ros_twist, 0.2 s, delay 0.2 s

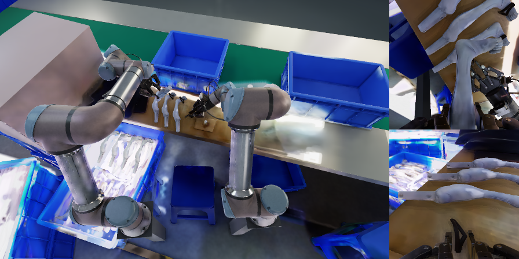R 600 -3 15, -6 75 -66, 100 8 0, 24. L 588 168 232, -28 -65 -71, 80 -57 20, 37. Camera -180 22 1066, 53 -3 -85, -7 -100 -1

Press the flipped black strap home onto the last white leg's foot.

right_twist: {linear: {x: 0.000, y: 0.000, z: 0.000}, angular: {x: 0.00, y: -0.02, z: 0.00}}
right_gripper: {position: 0.009}
left_twist: {linear: {x: 0.000, y: 0.000, z: 0.000}, angular: {x: 0.00, y: 0.00, z: 0.00}}
left_gripper: {position: 0.020}
